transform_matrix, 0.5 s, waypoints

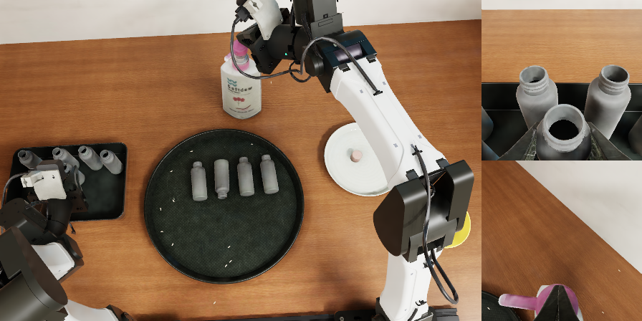R 517 2 277, 53 68 -51, 79 -61 0, 0. L 351 397 75, 94 2 -34, 2 -100 -1, 30. Camera 24 20 891, 37 0 -93, -5 -100 -2
right matrix: 0.316 0.790 0.526 0.517 0.400 -0.613 0.681 0.002 0.860 -0.005 -0.510 0.277; gripper: 0.000
left matrix: 0.339 0.016 0.941 0.351 -0.003 -1.000 0.018 0.397 0.941 -0.009 -0.339 0.075; gripper: 0.030

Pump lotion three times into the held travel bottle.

right matrix: 0.315 0.790 0.526 0.517 0.400 -0.613 0.681 0.002 0.861 -0.004 -0.509 0.277
left matrix: 0.359 0.016 0.933 0.345 0.012 -1.000 0.012 0.392 0.933 0.007 -0.359 0.067; gripper: 0.000
